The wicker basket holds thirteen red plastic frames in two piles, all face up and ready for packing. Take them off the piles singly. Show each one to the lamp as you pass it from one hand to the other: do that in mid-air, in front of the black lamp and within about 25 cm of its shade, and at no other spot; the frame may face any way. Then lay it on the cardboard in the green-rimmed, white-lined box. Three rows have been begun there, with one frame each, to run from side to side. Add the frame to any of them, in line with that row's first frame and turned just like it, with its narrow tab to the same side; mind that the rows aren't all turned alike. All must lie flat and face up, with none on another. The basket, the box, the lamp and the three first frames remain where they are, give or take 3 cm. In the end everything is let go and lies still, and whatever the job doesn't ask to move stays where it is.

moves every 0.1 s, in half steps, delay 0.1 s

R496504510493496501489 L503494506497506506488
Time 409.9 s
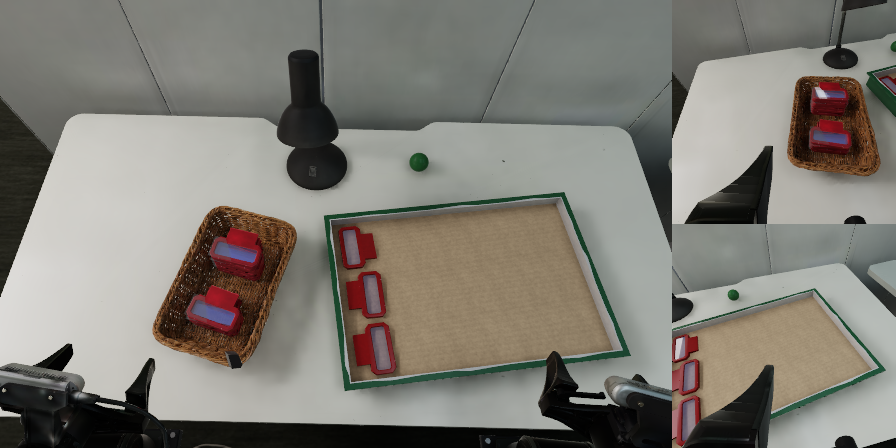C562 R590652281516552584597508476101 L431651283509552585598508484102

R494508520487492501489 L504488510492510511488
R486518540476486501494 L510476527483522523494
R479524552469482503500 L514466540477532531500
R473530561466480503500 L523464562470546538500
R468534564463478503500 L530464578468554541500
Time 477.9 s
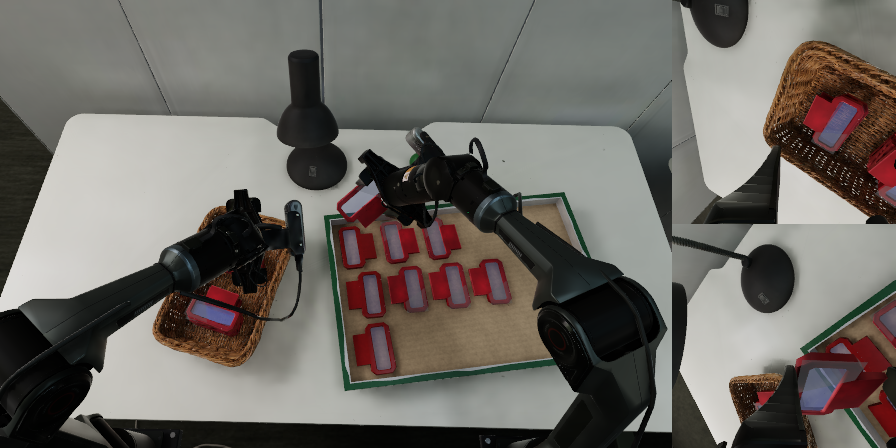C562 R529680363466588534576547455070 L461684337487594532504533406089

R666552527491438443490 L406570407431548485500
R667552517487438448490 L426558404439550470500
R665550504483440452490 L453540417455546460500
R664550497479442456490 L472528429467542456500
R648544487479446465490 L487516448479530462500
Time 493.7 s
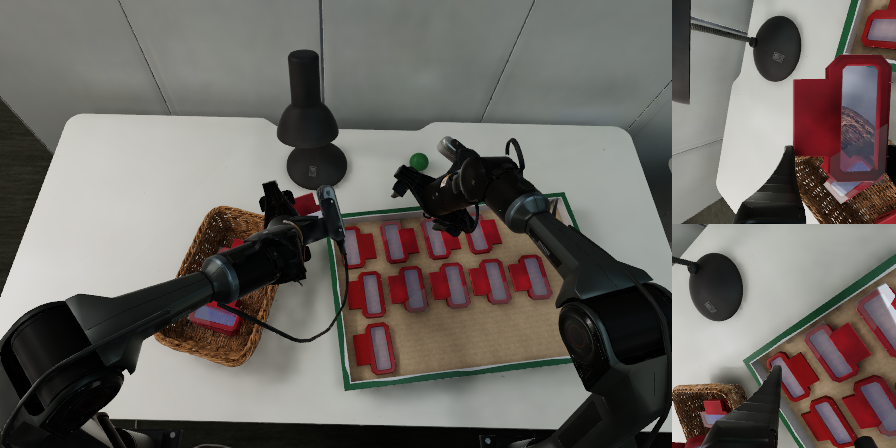C562 R539682357471591530576541450089 L485675347495578563529561426070

R371416468499542555500 L549476501514500483490
R387422466496538552500 L528482503508500489490
R421438472494528540500 L513486504503500494490
R446450477496520530500 L508488503
R475466489499510516500 L507490501
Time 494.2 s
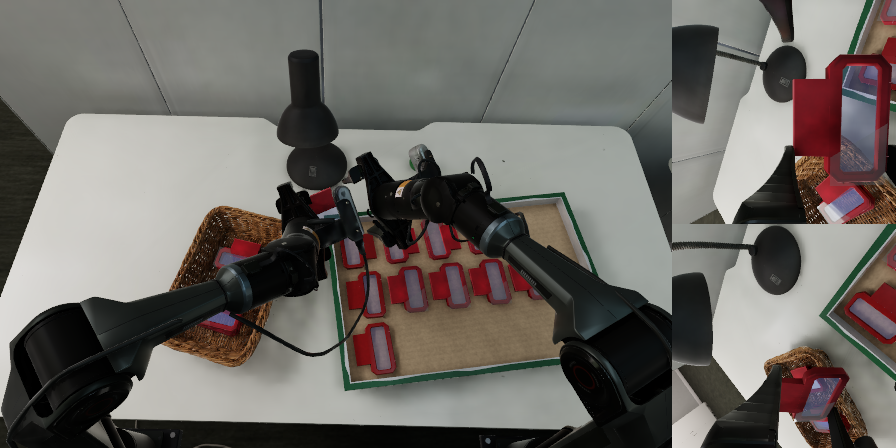C562 R514670351453579540543560432089 L492673347501574568534563431070

R492476494500506508500 L506492500
R500484497 L504494501
R501484499 L503494500
R503484497 L503496500
R503484497
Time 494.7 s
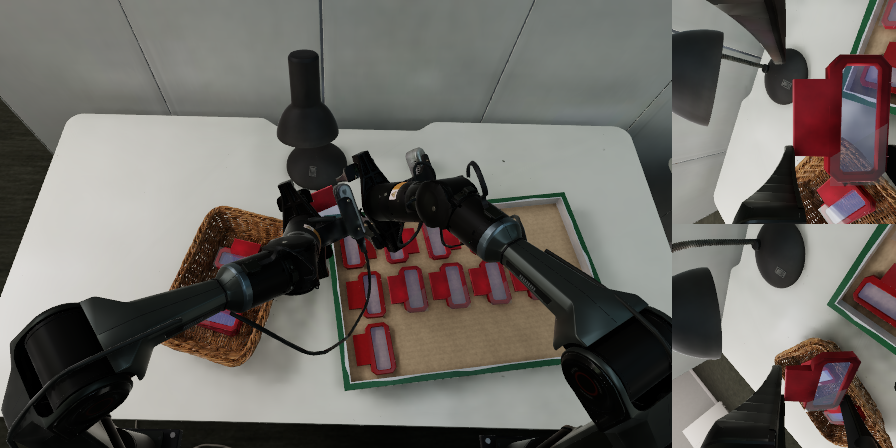C562 R512668350451577541537561430089 L493672347501573568535564431070

R504486499
R501494499
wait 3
R486514506500498500500
R472528511501496501500
R460538517503494503500
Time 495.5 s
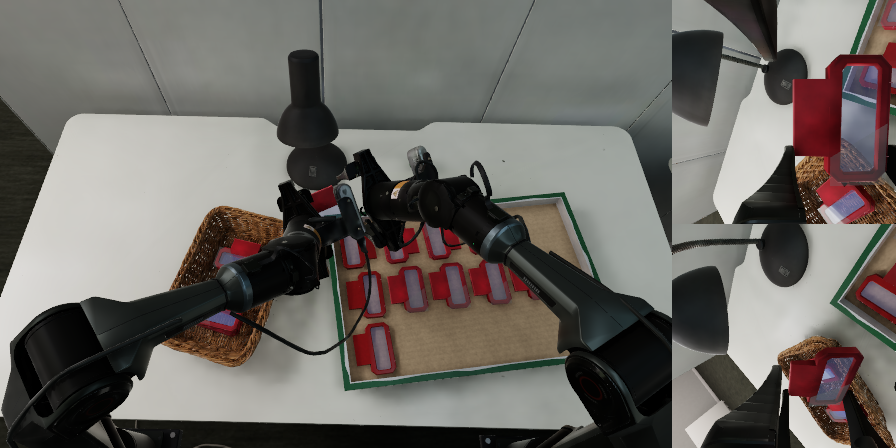C562 R511667350450576541537562430089 L493672347501573568535563431070

R453544521504496504500
R466528520504498504500
R480512514506498503500
R489500511
R493498510
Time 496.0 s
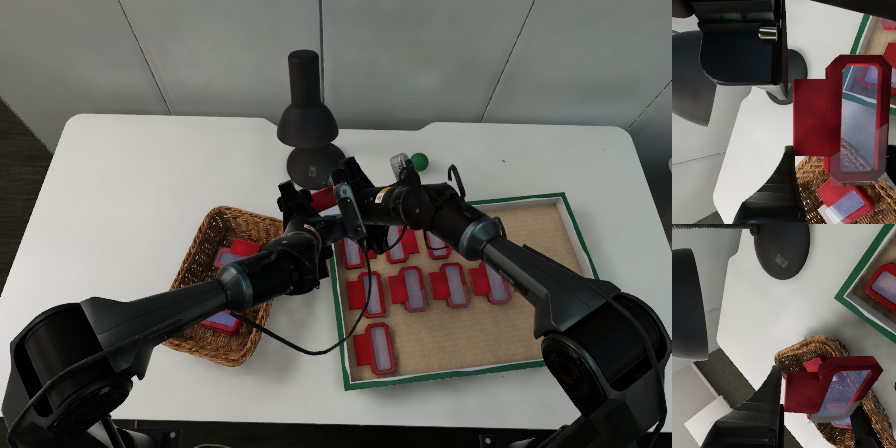C562 R506673351448575540537563431089 L493672347501573568535563431070

R494498508
R494500508
R496500507503500500473
R496502504501500501473
R499500501500500500484
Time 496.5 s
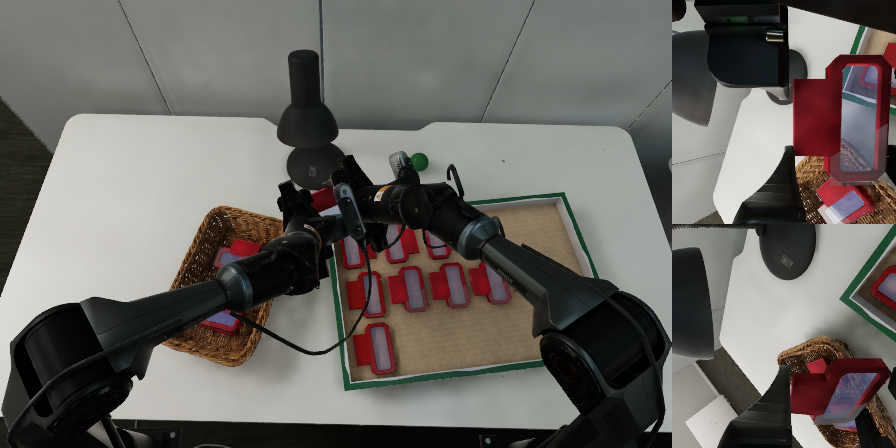C562 R505673352447574541537564432075 L493672347502573568535563431070

R499502501500500500492
R500502500500500500492
R500502500500500500493
L501498499501500499521
L500498497501500499521
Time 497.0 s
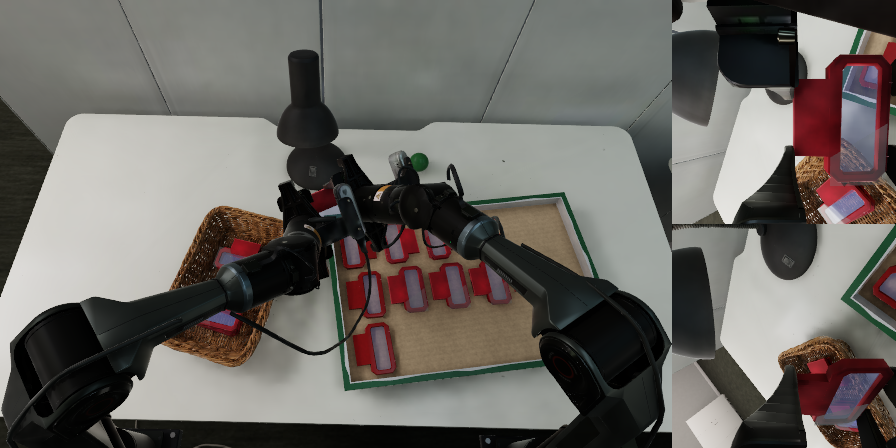C562 R505673353447574541537564433070 L493672347502573568535563431076

L499484484500500500514
L497472472
R521502510501496493490 L456492468489502517500
R540506520504492484490 L415516466476502530500
R569514532508484475490 L368558471458508543500
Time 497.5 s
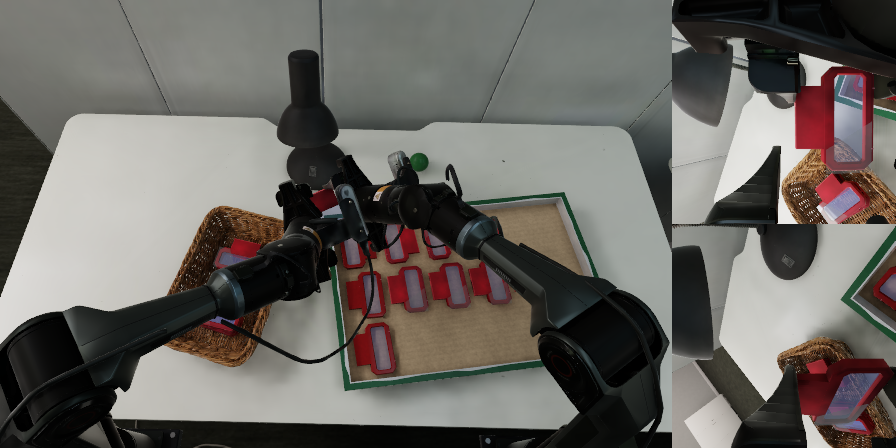C562 R506673353448575541539564434070 L492667343503575567531563429089

R593522539508480466490 L339588472445510547500
R625532545507474456490 L327602458432518543500
R646538546506470452490 L332604442425526535500
R664542539503466449490 L350594421424534517500
R671542532500464446490 L368586408425538502500
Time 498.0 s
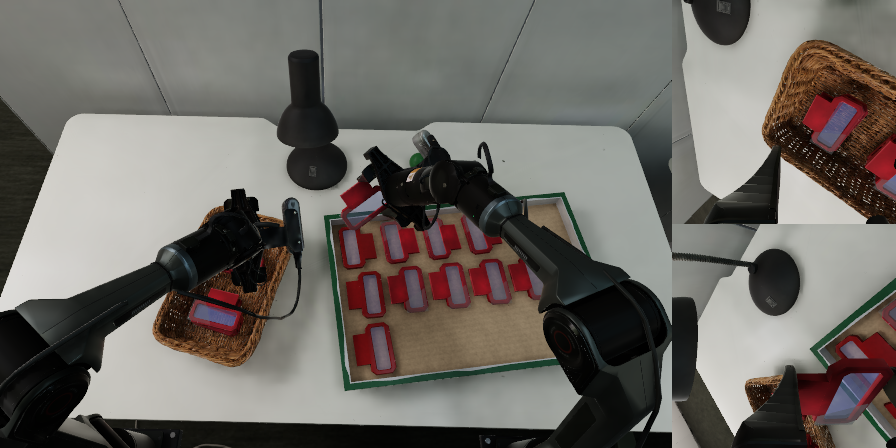C562 R525678362459583539562556445070 L463682338489593536511537408089

R674542518494462449490 L397568403433542482500
R674542510493462451490 L419556403441544466500
R677542495489462455490 L450544417459540456500
R677542487486462458490 L470540431473536453500
R675542474482462462490 L486544449484524465500
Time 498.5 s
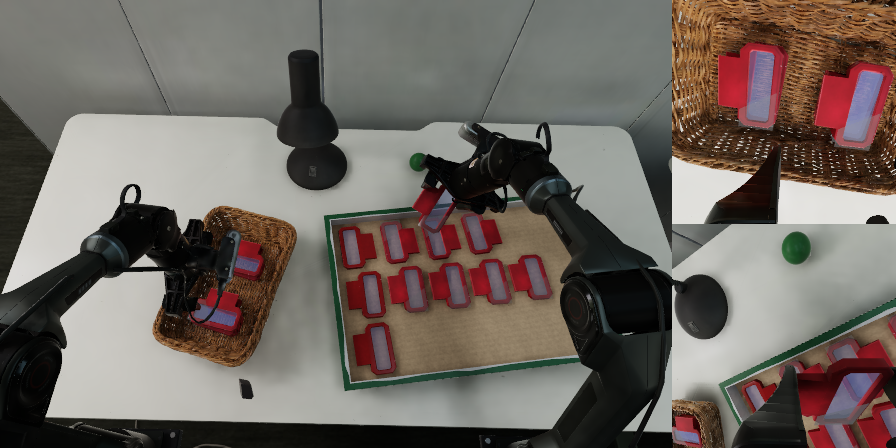C562 R559686366478593529588532464070 L444694324510600500487502401089

R674540467477462463490 L496548465490516476500
R671540453474462469490 L500538477491506489500
R668540445472462472490 L500528483493502496500
R664538432469460477490 L499518484493500499500
R661536423467460482490 L497516480490500499500
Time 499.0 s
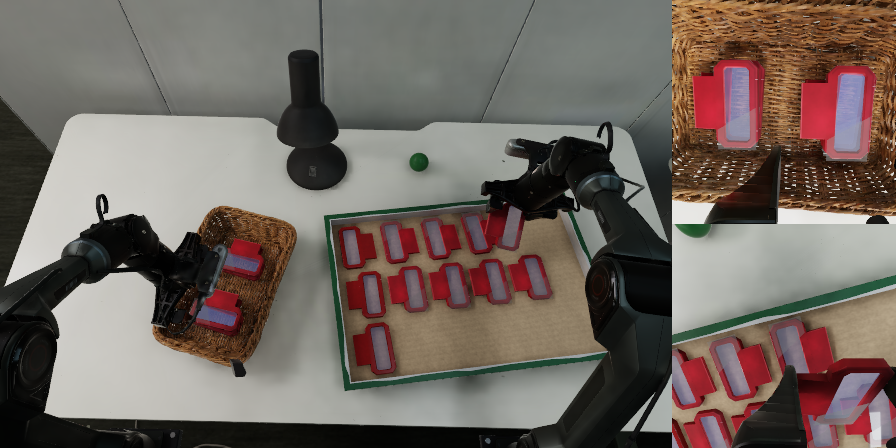C562 R593694360492599513599509487070 L444698321522598497478502402089

R643530419469464486490 L497514480490500499500
R624524421470470490490 L497514480490500499500
R590516435476478493490 L499512482493500499500
R565510449482484496490 L500508486
R537504466487490499490 L500504492
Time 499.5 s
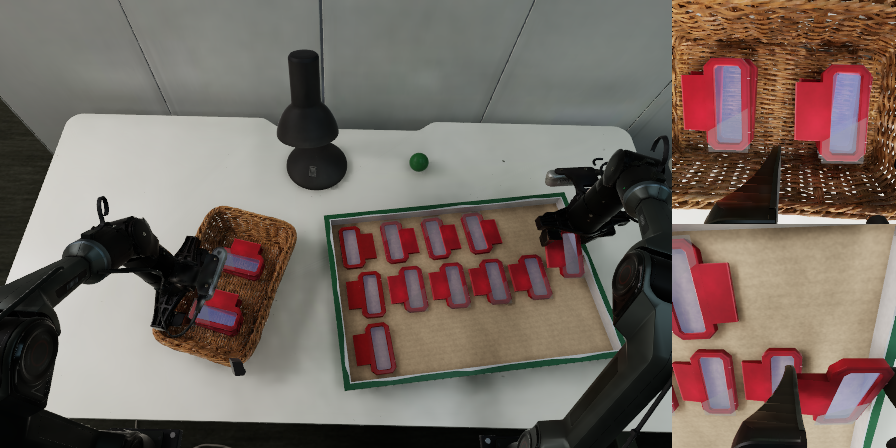C562 R619700348499600495600502509070 L443700319522597495478500402089

R520500477492496500490
R511498483493500499490
R508498486
R508498486
R508498486
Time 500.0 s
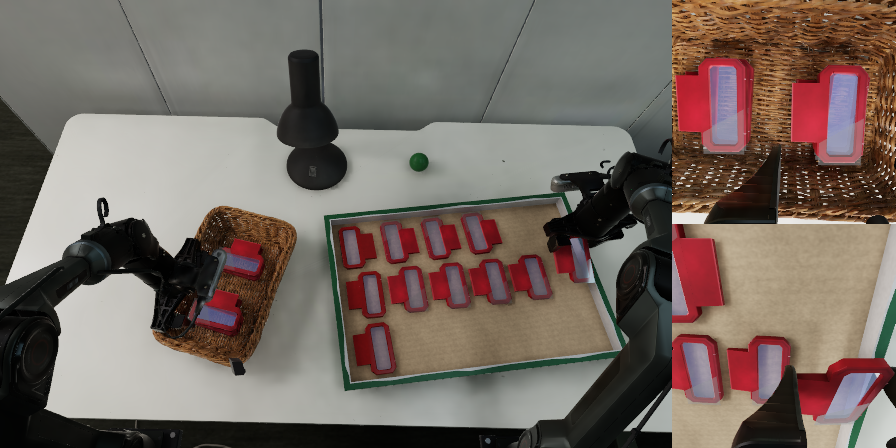C562 R620700347499600494599502512070 L443700319522597494478499402089

R507498487
R506498492
R504500496
hold
hold
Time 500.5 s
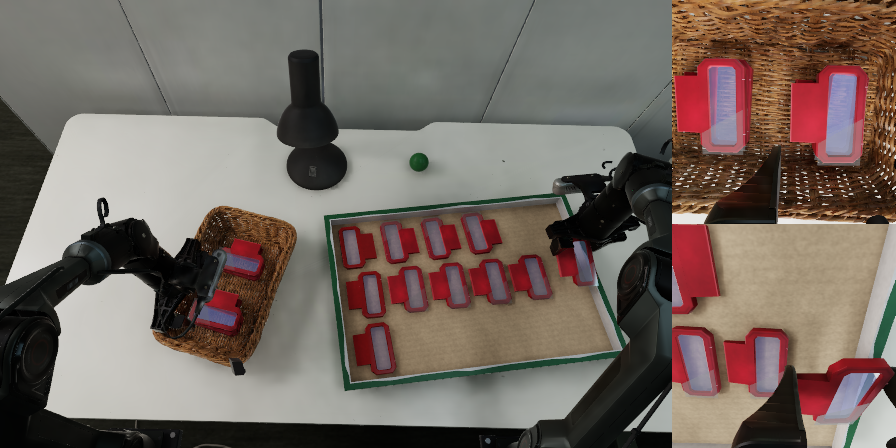C562 R621700345500600491599501511070 L443700318523597494478499402089

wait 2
R499516501497500500490 L500518503
R500534503492500500490 L500538503497502500500
R499558501487500499490 L499550504
R497574500484500499490 L496554510
R496566499487500499490 L496536510
R494552506493498499490 L497518511
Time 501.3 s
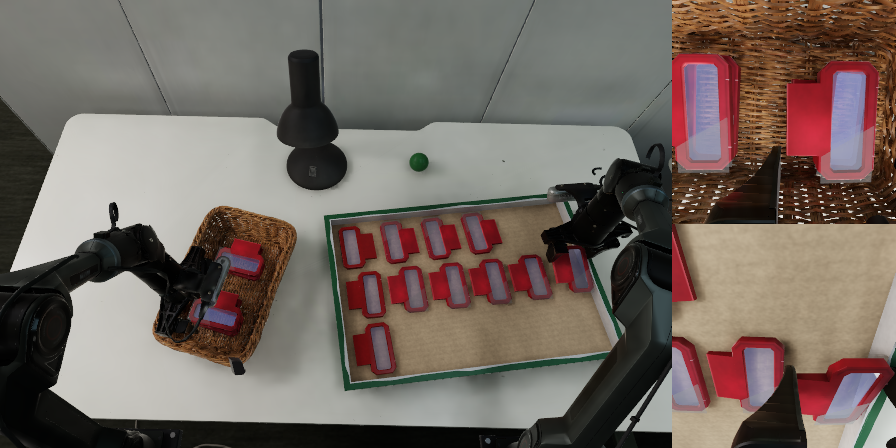C562 R622708344500599483600501509070 L443709317523597490477496403089

R493544504 L499504510
R494542503 L497502508
R494542503 L497502508
R494542503 L497502508
R493542504497494503490 L499502507503500503473
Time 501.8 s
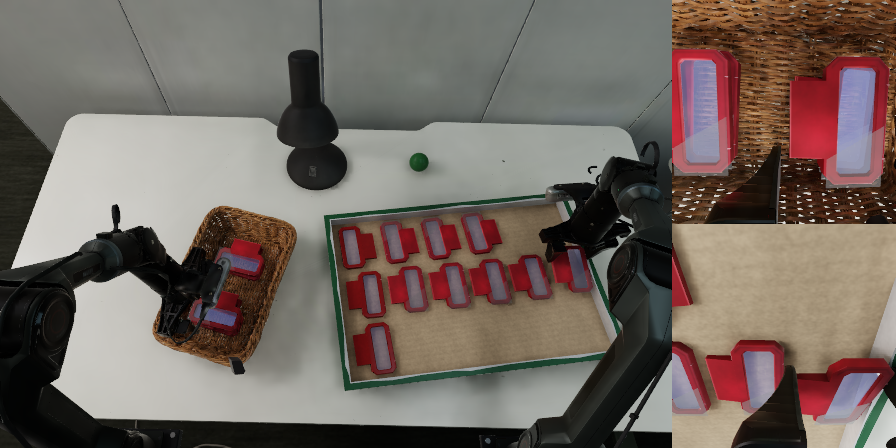C562 R622708344501598482600501508070 L443709318523597492477497403089

R493542504 L499500504501502501473
R493542504 L500500503501502501484
R493542504 L499500501500502500492
R493542504 L499500501500500500492
R494542503 L499500501500500500492
R494542503499494501514 L501484501
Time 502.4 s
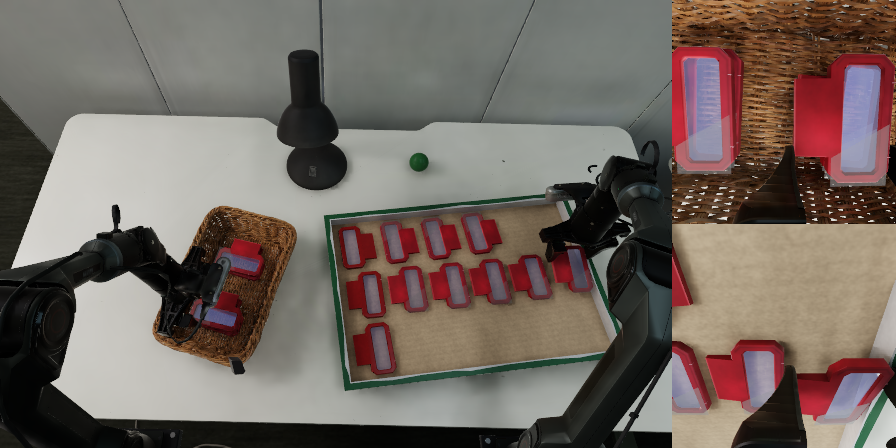C562 R622708344501598482600501508070 L443709318523597492477497403070

R493542504499494501507 L501468504
R493522504503494503500 L503430506500500503490
R494504503506496503500 L503398506500498506490
R483472509516498504500 L509406523507488524490
R473438513524502504500 L514426537510476541490
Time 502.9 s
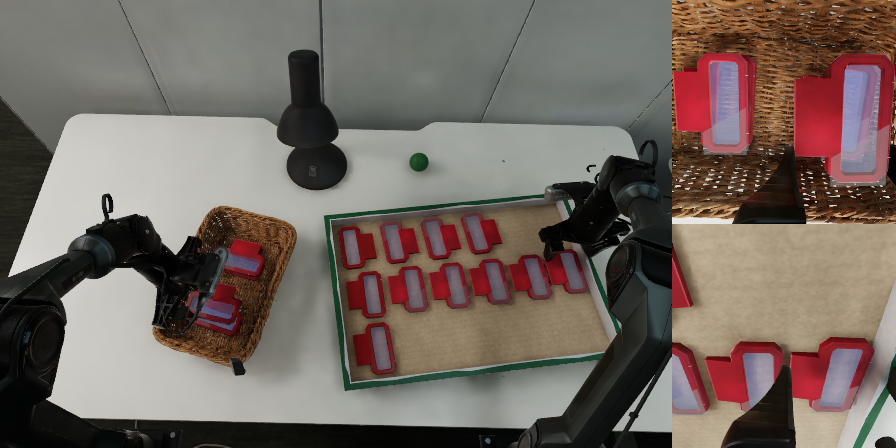C562 R622708345501598483600500509077 L443700320520598493479498402070

R427430540531516506513 L531442559524464547490
R386434567537528506513 L538444575537460545490
R347450577537538511508 L561440583551456534490
R326460575535540515500 L577436590562456523490
R322458563533544524500 L603436586568458506490
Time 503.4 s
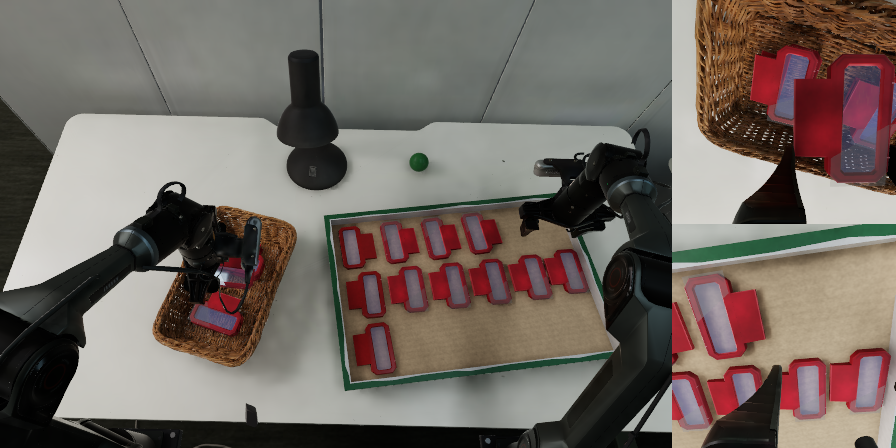C562 R606696354498600502600502494089 L451689332491599514499514401070

R322456551530546527500 L620432583572464493490
R320450539528546531500 L639432568569472476490
R318448527526546534500 L649432555566478465490
R318444513523544540500 L634442535554486463490
R319442503518544544500 L620450521542492463490
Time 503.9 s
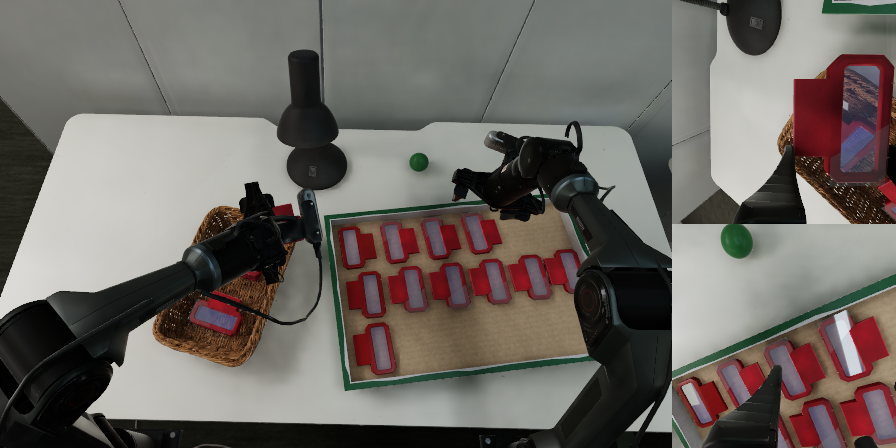C562 R571688362486596523592521466089 L476678345489584553522554419070

R322438489514544548500 L596458511531496469490
R323436479510542552500 L582464506523498472490
R327434464504542555500 L554472503516500482490
R330432455502540558500 L531480503508500489490
R349436448497536554500 L516484504506500494490
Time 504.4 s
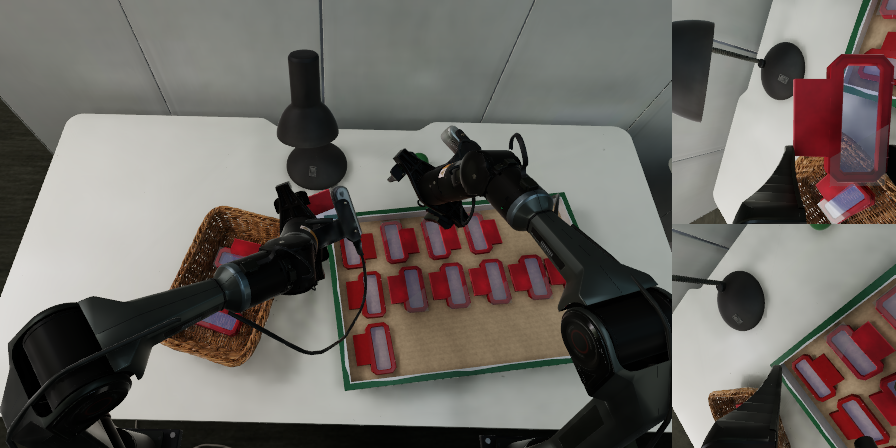C562 R535676359467587536567549444089 L491673347500574567534563430070

R366440448494532551500 L510486504504500496490
R402454456494524540500 L508486503504502496490
R429464466496518530500 L510486501504502496490
R460478480499510518500 L508488503
R479488490500504511500 L507488501
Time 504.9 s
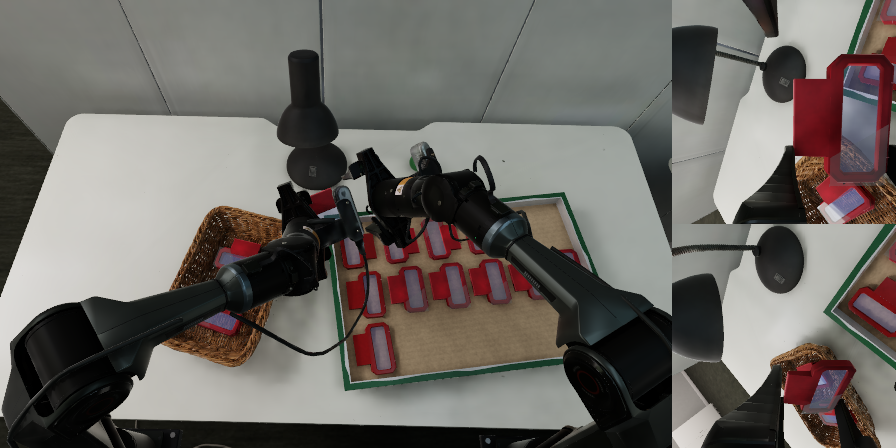C562 R514667351452578540540560431089 L492673347501574568534563431070

R489492494503502506500 L504490501
R492494494 L503494500
R493494496 L500494500
R493494496 L500496500
R494494497
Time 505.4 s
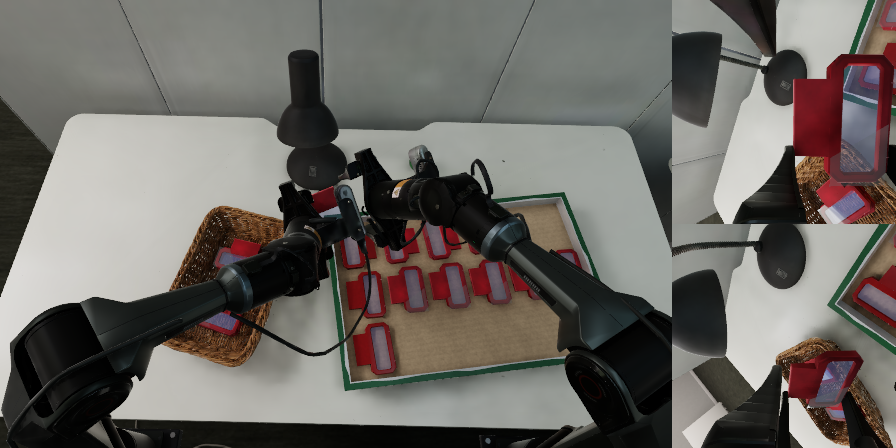C562 R512666350451577541537561430089 L493672347502573568534564431070

R496498499
hold
hold
hold
hold
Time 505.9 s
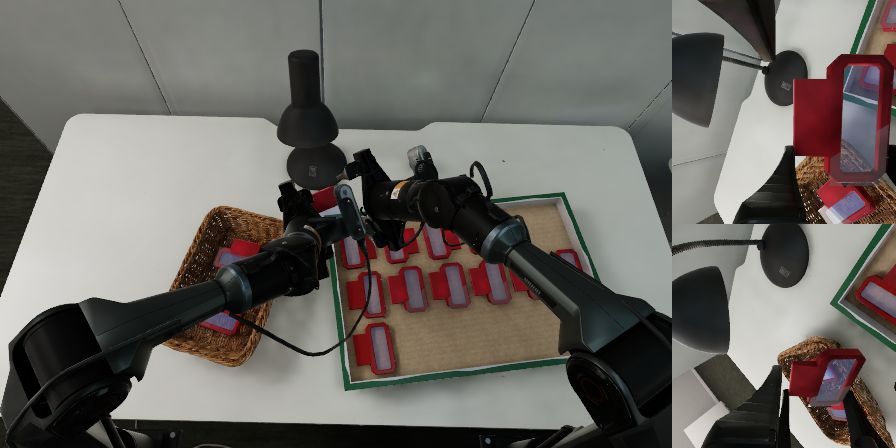C562 R512666350451576542537562431089 L493672347502573568535564431070

R484514504500498503500
R470526510
R462538513501496504500
R459550516501498504500
R473534513
R486522509
